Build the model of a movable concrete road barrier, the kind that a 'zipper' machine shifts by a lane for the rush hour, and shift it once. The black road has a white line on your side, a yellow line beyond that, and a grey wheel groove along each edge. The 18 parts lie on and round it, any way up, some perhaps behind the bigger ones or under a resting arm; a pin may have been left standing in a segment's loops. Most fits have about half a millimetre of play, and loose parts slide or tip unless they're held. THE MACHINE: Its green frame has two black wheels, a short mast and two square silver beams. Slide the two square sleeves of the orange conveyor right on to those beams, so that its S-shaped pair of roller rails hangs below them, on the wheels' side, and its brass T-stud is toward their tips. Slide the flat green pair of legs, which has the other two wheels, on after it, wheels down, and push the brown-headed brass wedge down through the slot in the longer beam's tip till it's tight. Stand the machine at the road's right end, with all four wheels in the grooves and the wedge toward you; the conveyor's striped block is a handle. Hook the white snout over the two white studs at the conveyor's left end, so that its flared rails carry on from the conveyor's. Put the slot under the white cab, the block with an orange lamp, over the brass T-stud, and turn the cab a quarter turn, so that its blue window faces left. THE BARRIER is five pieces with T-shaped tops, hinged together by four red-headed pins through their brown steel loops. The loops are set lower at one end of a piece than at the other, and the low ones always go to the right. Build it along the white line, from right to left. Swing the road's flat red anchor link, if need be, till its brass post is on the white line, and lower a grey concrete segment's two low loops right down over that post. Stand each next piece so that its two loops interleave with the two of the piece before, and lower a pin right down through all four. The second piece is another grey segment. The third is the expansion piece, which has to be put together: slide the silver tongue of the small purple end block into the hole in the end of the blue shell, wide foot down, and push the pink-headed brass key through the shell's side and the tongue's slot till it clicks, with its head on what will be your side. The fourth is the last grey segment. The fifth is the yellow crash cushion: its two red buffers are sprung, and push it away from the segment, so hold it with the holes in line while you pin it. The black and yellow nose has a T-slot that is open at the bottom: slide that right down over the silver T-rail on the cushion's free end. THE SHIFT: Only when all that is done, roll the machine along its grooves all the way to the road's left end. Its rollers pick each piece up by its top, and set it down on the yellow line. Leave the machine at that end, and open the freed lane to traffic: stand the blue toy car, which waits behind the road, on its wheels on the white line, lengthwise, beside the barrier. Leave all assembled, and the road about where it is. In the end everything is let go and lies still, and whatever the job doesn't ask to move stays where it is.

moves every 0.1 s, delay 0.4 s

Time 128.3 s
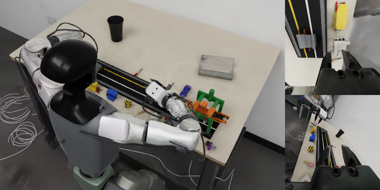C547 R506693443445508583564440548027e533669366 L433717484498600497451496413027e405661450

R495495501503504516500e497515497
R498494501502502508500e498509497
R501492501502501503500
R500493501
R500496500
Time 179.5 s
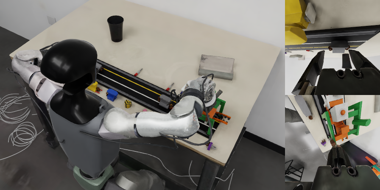C547 R558697410526594524568465564000e527642360 L445723495544572553422502563063e397667444

L499498502
hold
hold
hold
hold
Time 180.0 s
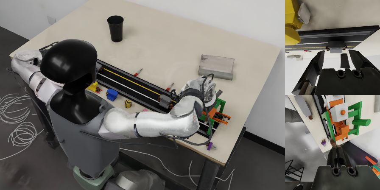C547 R558697410526594524568465564000e527642360 L444723496543572555421500561063e397667444

R501506499
R502511499
R501513499
R500511498
R499509496
R497509495
R496509494
R496511493
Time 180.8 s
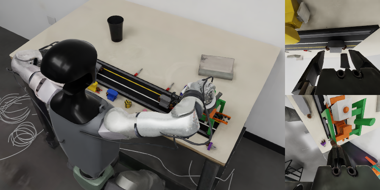C547 R559701409527593524568464564000e527642361 L444722496543572555421501561063e397667444

R495513491499501503500
R495515490498501503500
R495515490497501504500
R495514490497501504500
R497506495497501504500
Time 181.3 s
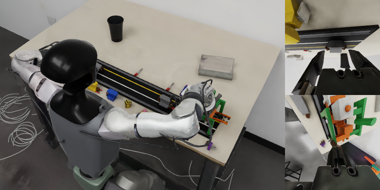C547 R559701409528592527567461563000e527643360 L444722496543572555421500561063e397667444

R498500499496501504500
R499492499496501504500
R500483500498501503500
R501485500
R501491500
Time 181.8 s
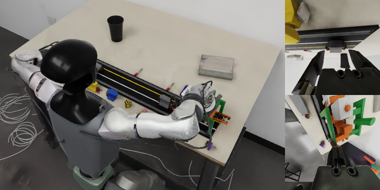C547 R559701409528592527567461563000e527643359 L444722496543572555421500561063e397667444

R501497500
R501497500
R501497500
R501497500
hold
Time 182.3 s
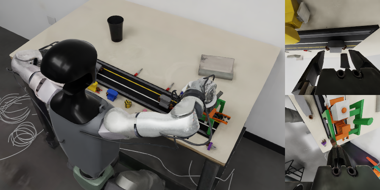C547 R559698409524594524569466564000e527642360 L444722496543572555421500561063e397667444

hold
hold
hold
L502505501
L503509502
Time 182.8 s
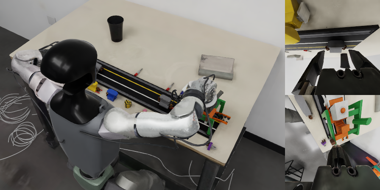C547 R559697409525594525569465564000e527642360 L444722496543572555421500561063e397668444

L503511503
L501511503
L501511502
L501511502
L501511502
L501510501
L500507500
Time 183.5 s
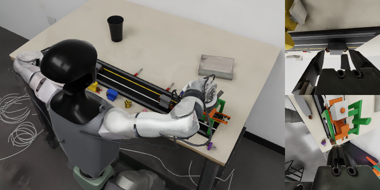C547 R559697409525594525569465564000e527642360 L445725497543571555421501561063e398670445

L500505499
L500503499
L500503499
L500503499499501501460
L500503498499501501460
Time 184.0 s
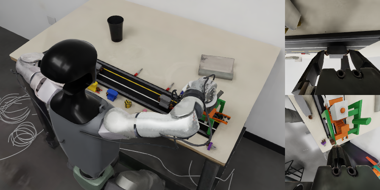C547 R559697409525594525569465564000e527642360 L445728498543571555421501561063e399672445

L500502499499501501460
L500502499500501501460
L500502499500500501460
L500502499499500500460
L500502498
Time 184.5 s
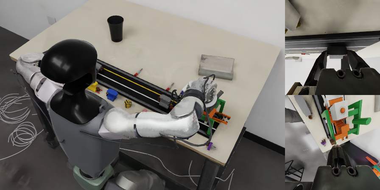C547 R559697409525594525569465564000e527642360 L445728498543571555421501561048e399672446

L500502498
L500502498
L500502499
L500502499
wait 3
R498495514497503496526 L501492499498499500490
R497489527495505492526 L502484498496498499490
R494486536494507491519 L503478497495497498490
R497489536499509492500 L506479499494495496490
R500493538503509492500 L509481501493493495490
R501496539506509493500 L510486500491492495490
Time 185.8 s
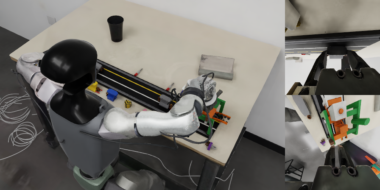C547 R558696414530593521567464565023e527641365 L445728498542574552421501561048e399671446

R501498527505507495500 L507488502494493495490
R500498527507507497500 L508488502493493495490
R499500531510508497500 L509487502492492495490
R496501540512508496500 L512486500490492494490
R498500526509507498500 L508488501494494495490
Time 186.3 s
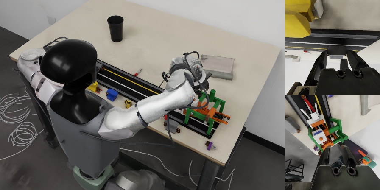C547 R557693431543588519568454558025e525639383 L447724495540580544417511554048e401669447

R496501525511508499500 L510488500492492495490
R493503528514510500500 L513486499490490494490
R490505528512509501500 L514486499490491493490
R489505525514512502500 L513487497489490494490
R487508524516514503500 L516486495486489494490
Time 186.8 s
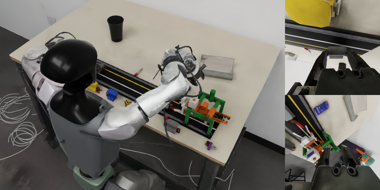C547 R556693444550583526570444544025e523643394 L449723493537586536412519544048e404670449

R480514523517516507500 L521485493483487493490
R478514520517517508500 L520487492481486493490
R476517515515517510500e498527509 L519489491481486494490
R473519512515516512500e500529506 L519488491481485494490
R472519510515515514500 L520488491481485494490
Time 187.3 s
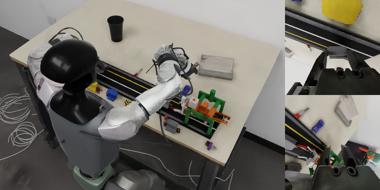C547 R549698456552578535577439519025e520651401 L455720490537590523408531526048e409671452

R471517510515514515500 L521487491481485494490
R469519511514513516500 L522488491481485494490
R470518513514512516500 L522488491481485494490
R473517514514512516500 L522488491481485495490
R477516514515513516500 L522488492481485495490
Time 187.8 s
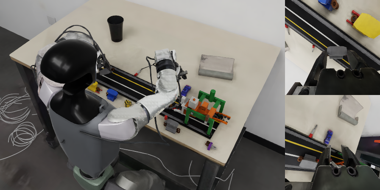C547 R540709460549579538587452487025e519664404 L462719484537593503407537498048e415672454

R482516515514513516500 L522489492481485495490
R486515516514514515500 L522489492481484495490
R491514516513515514500 L523489491481484495490
R495515515513516514500 L524490491481484495490
R497508511509510509500 L524491490480485495490
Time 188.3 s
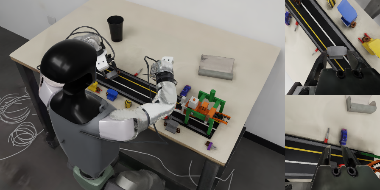C547 R530719464539581543590478462025e518675403 L470718479541590484411534469048e421675455

R497501508506504505500 L524492490480485495490
R497497505 L524492491480484496490
R495498503 L524492492481484496490
R496498502 L525492491481484496490
R495498503 L526493491481484496490
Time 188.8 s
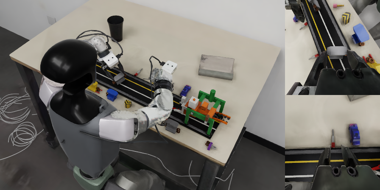C547 R529725468535581547582497443025e516680403 L479718474548582469422524442048e425677455

R497498502 L519492494487489497490
R498498501 L517493496490491497490e505497501
R498499501 L516495497491491497490e505497501
L516497495491492498490
L514496497492492498490
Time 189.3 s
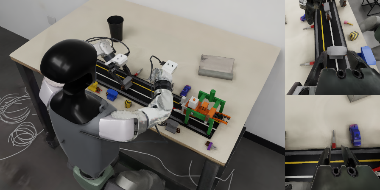C547 R529725469535580548582499443025e516680403 L487719470557572460437507423048e428680455

L510497500496495498490
L507499500498497498490
L505501501
L503501502
L503501502499499499490
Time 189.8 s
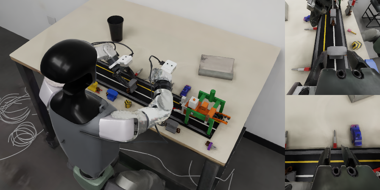C547 R528725469534580549583499444025e516680403 L492720468562567458445499417048e430681455

L502500502
hold
hold
hold
R501504502
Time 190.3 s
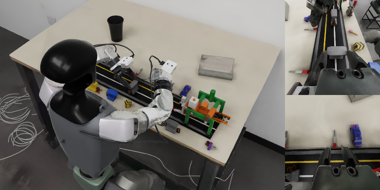C547 R528725469534580549583499444025e516680403 L493721467563565458445499417048e432682454

R501508503
R502510504
R501510503
R502509503
R502509502
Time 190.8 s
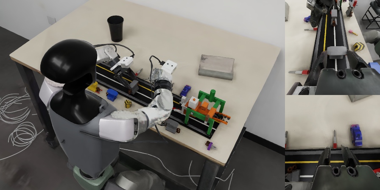C547 R528726470533581549582500443025e516680403 L493721467563565457445499417048e432682454

R502509502
R501508502
R500505501
R500502501
hold
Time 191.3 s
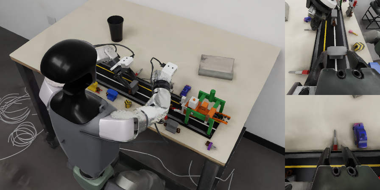C547 R529730471533581549582501443025e514680405 L493721467563565457445499417048e432682454

hold
R499501500499499498475
R499501500499499498475
R499500500499499499487
R500500500500500499491
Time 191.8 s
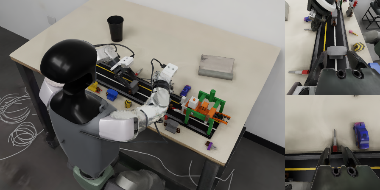C547 R529731471533581549582501443025e513680406 L493721468563565457445498416048e432682454

R500501500500500500491
R499500500500500500491
hold
hold
hold
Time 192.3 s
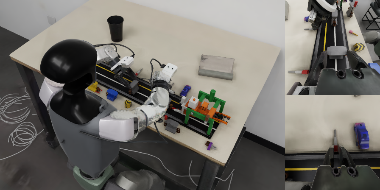C547 R529731471534580549583499444010e512680406 L493721468563565458446498416048e432682454

hold
R500490499499496499491 L500500500500500500514
R500478498499493497491 L500500500500500500512
R500478497498487493491 L500500500500500500510
R497483498498482491491 L500498498
R498489496496479489491 L495485501501500499500
R500490495496478487491 L491473504501498499500
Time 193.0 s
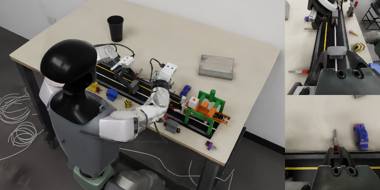C547 R530728471535580549584496447010e514680405 L493722468563566459447498415058e432681454

R501490493496479487491 L495473503501490498500
R501490492496479486491 L504479498500484495500
R502489491496480486491 L508487495500480495500
R503488491496480486491 L508491495500479495500
R504488490496480486491 L507491496500478495500
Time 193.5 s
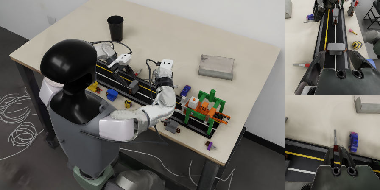C547 R529723469531578555595482473010e519676402 L490717470565567463451499413059e427680455

R504487490496480485491 L506491497500478495500
R504487489497481485491 L506491498501478496500
R504487489497481485491 L505492498501478496500
R504487488498481485491 L503493499501478495500
R504486489498481485491 L503493500501477495500
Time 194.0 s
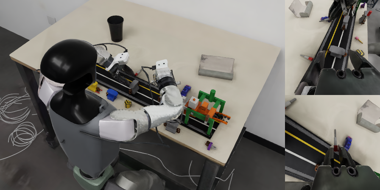C547 R530719464528576559592462504010e525671397 L491715469576564487482502402059e417679454

R504485490499481485491 L503493501502477495500
R504485491499481485491 L503493500502478495500
R504486491499481484491 L503495499502478494500
R503486491499481484491 L503495500502478494500
R503486491499481484491 L502496500502478494500
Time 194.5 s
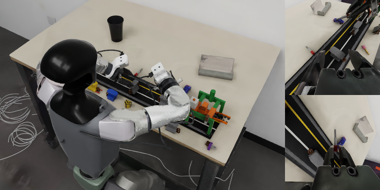C547 R531714458527573563577445532010e529665391 L492714469578560515516504401059e413682451

R503486491499481484491 L502496501502477494500e509525491
R501487492499481484491 L501497500502477494500e511526489
R501487492499481484491e503492483 L500496501502477494500
R500488492499481484491e502493484 L498496503502477495500
R500487493500481483491 L498498502501477495500
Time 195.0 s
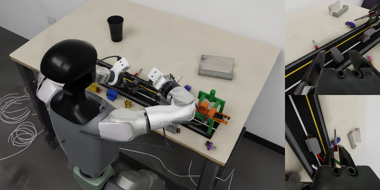C547 R532709453524570568550432553010e531658384 L493715469572556542548504412059e415689449

R499489493499482483491 L497499502501477496479
R499489493498482483491 L497501502501477497479
R499490493498482483491 L497501502501484498488
R498492493497483482491 L497500502501492499500
R497493493497483482491 L497499502
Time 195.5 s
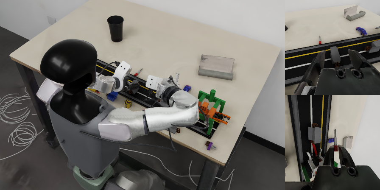C547 R531705448519567572517426565010e532653377 L493715468557551564575500433050e421699444

R497493494497483482491
R498494493497484482491
R497496494496484481491
R497497495496484481491
R498497496496485480491
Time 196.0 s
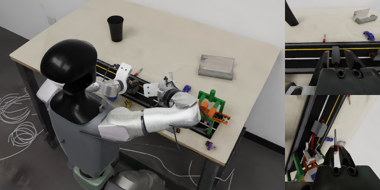C547 R529701445516567573480430569010e531649373 L492716469549551571583499444039e425702442

R498498496496486480491
R497499496496486480491
R498500498495486480491
R497501499495486480491
R497502501495487479491e501503506 Le501504496
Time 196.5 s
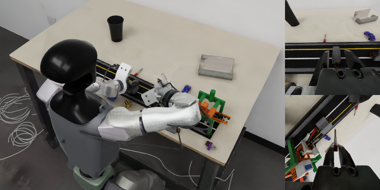C547 R526700443516568572447445564010e530647372 L492716469548550572583499445039e425702442

R496503501496487479491e501504508 Le501504496
R496502504497487479491
R496501505498488480491 L499498502
R499502503498492485491
R499502504499493487491
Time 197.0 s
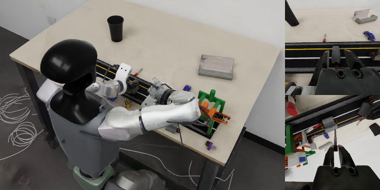C547 R524702441521569569422469554010e530646374 L492716468548551571583499445039e425703441

R499502505499493487491
R498504505498492486491
R500502504499495490491
R502499503500498495491
R504498503
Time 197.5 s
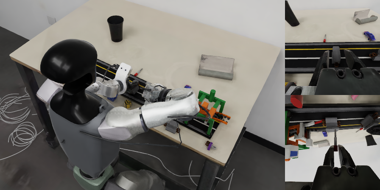C547 R521703442525567570410490542010e530646378 L492715469548550572583499445039e425703441

R504498502
R504498502
R504498502
R503498502
R502499502
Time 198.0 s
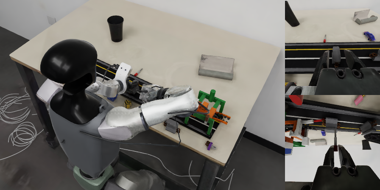C547 R520704443526566570407498537010e529646381 L492715469548550572583499445039e425703441

hold
hold
hold
hold
hold
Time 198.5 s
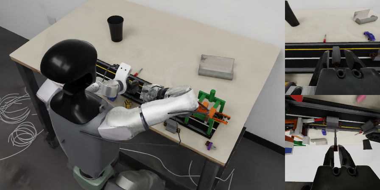C547 R521703443528565570407498538010e529646381 L492715469548550572583499445039e425703441

hold
L502505503
L503509505
L503511507500498501500
L502511505
L502510504
L502509504
L502510504
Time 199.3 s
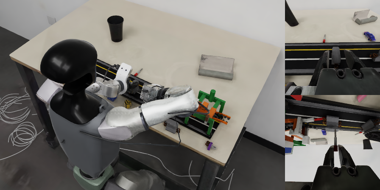C547 R521703443527565571407498538010e529647381 L492717470548550572583499445039e426704440

L502510504
L501507502
L500504501
L500502500
L500502500
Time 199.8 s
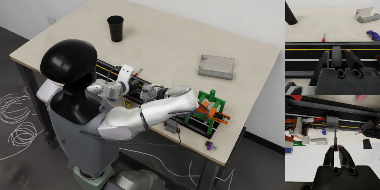C547 R521703443527565571407498538010e529647381 L493720472548550572584499446039e426704440

L500502500500500501462
L500502500500500501462
L500501500500500500476
L500501500500500500479
L500501500500500501479
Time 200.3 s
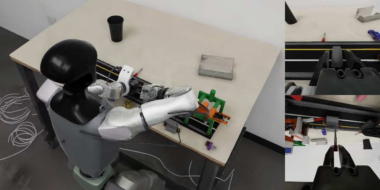C547 R521703443527565571407498538010e529647381 L494721472547550573584499446025e427704440

L500501500500500501479
hold
hold
hold
hold
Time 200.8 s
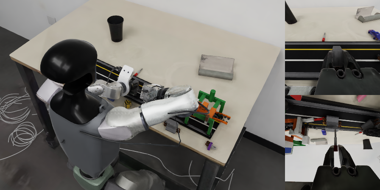C547 R521703443527565571407498538010e529647381 L494721472547550573584499446022e426704440

L500490499500504500490
L501479499500507500490
L503479497500514498490
L506484496500519496490
L506492495500523497490
L508493494499524497490
L509492494499524497490
L509491495500524496490
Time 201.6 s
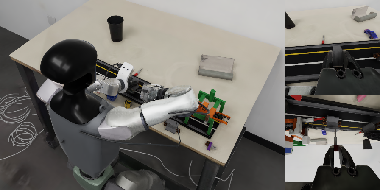C547 R521703443527565571407498538010e529647381 L494718472556550566576502435022e424700443

L508492496501524497490
L507493497502524497490
L508492497502523497490
L507492498502523497490
L508492498502523497490
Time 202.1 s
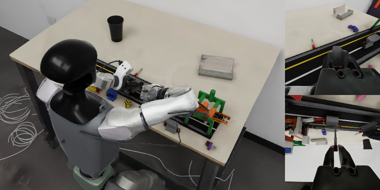C547 R521703443527565571407498538010e529647381 L496718468576551539547499411022e417694447

L507493499502523498490
L507493498502523498490
L507493498502523498490
L508493497502523497490
L509493496502524497490
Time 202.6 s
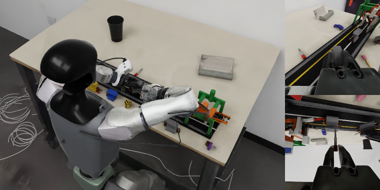C547 R521703443527565571407498538010e529647381 L500717465586550509511498401022e417690450

L510494495502523498490
L511495495502523498490
L512496493502522498490
L512497494501520498490
L510496496501515499490
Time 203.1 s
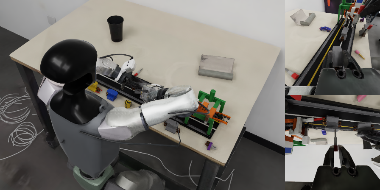C547 R521703443527565571407498538010e529647381 L504717461584550478475498403022e424687452

L508498499501509499490
L505500501502504499490
L506500500502502498490
L506499500502502497490
L507498500501502497490
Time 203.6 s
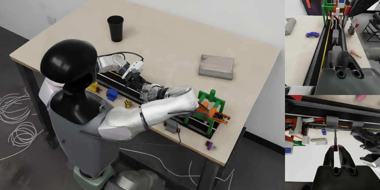C547 R521703443527565571407498538010e529647381 L508718457574550455450497414022e436687452

L507498500501502498490
L506497501
L504496502
L502495502
L502495502
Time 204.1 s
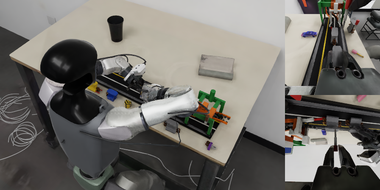C547 R521703443527565571407498538010e529647381 L510721456573550453447497415022e439688451

L502495502
L502495502
L502496502
L501496502
L501497501
L501497500
